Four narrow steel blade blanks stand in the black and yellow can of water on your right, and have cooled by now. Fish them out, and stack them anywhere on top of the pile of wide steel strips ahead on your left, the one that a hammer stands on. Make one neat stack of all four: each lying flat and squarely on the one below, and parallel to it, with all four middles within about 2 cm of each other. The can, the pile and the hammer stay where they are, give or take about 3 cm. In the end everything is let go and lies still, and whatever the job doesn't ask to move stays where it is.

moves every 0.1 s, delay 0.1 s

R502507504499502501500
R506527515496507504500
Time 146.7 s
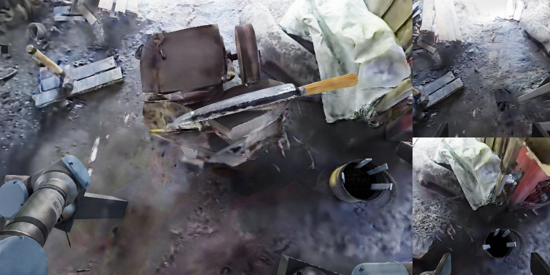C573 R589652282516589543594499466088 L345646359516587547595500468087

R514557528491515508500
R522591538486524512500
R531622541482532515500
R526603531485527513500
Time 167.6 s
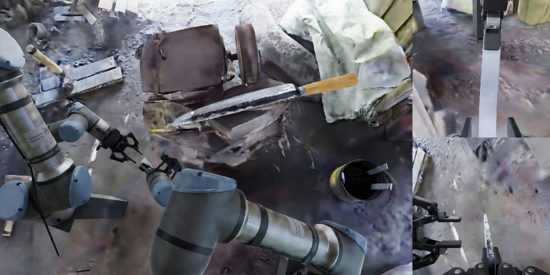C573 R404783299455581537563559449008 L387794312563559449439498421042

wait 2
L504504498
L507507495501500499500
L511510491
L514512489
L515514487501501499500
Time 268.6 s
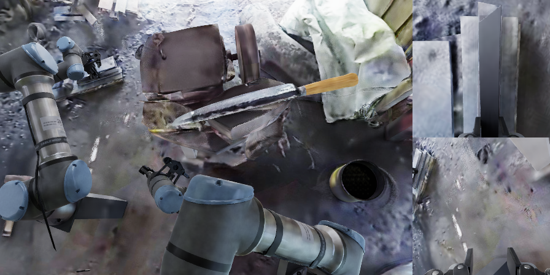C573 R410771294455581538563559449042 L298850444498600500525500403021

L500502500500501499521
L501501500500500500521
L501496499500500500513
L501492499
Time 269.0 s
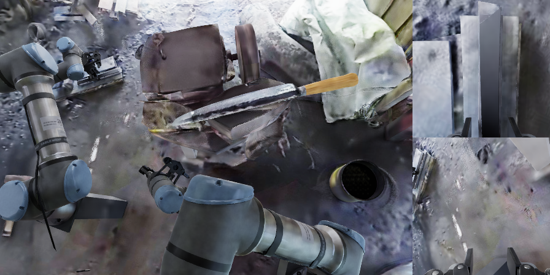C573 R410771294455581538563559449042 L298850444499600500524500403042

L501486499
L500479500
L500475501
L500474501
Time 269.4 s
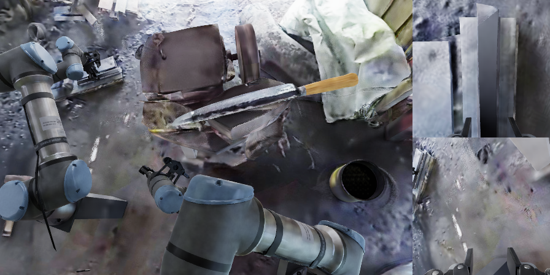C573 R410771294455581538563559449042 L298848444499600500524500403042

L500473501
L500473500
L500473500
L500473500
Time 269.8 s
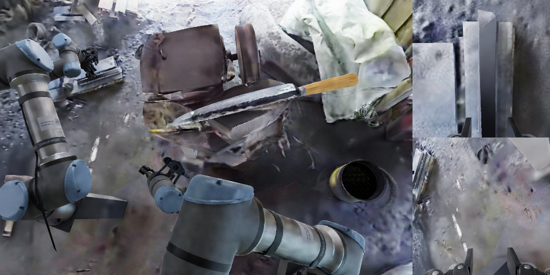C573 R410771294455581538563559449042 L298842444499600500524500403042

L500473500
L500473500
L500473500
L500473501
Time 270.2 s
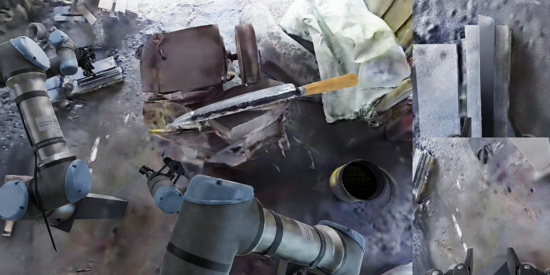C573 R410771294455581538563559449042 L298837444499600500524500403042

L500479501
L500485501
L500491500
L501494500
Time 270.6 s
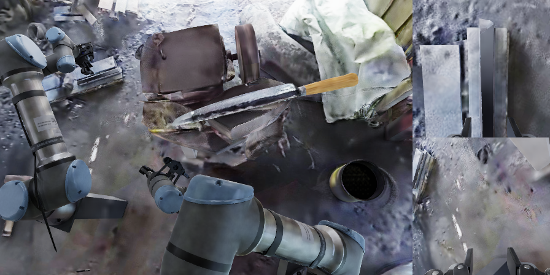C573 R410771294455581538563559449042 L298832444499600500524500403042

L501496500
hold
hold
hold
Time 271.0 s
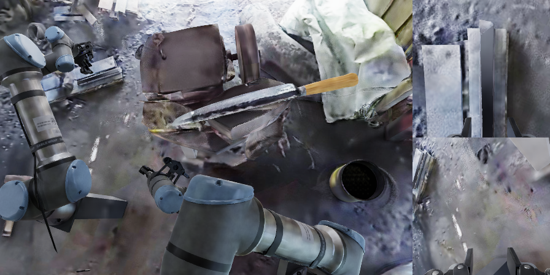C573 R410771294455581538563559449042 L298830444499600500525500403042

hold
hold
hold
hold
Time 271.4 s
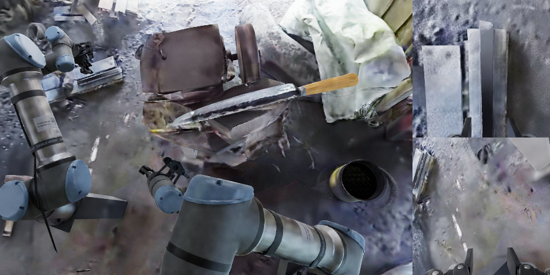C573 R410771294455581538563559449042 L299830444499600500525500403042

hold
hold
hold
hold
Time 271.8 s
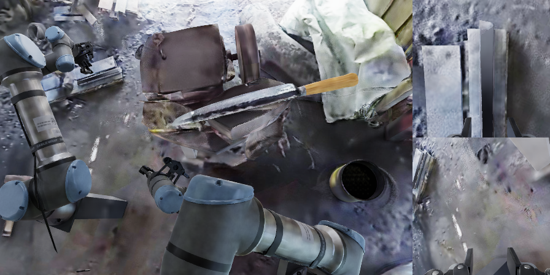C573 R410771294455581538563559449042 L299830444499600500525500403042

hold
hold
hold
hold
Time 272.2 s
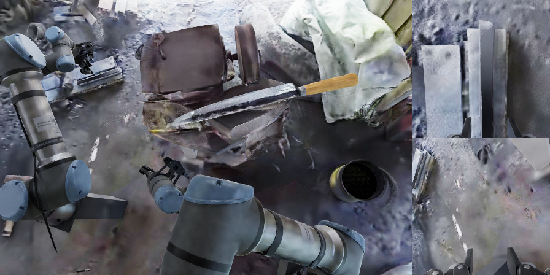C573 R410771294455581538563559449042 L299831444499600500525500403042

done
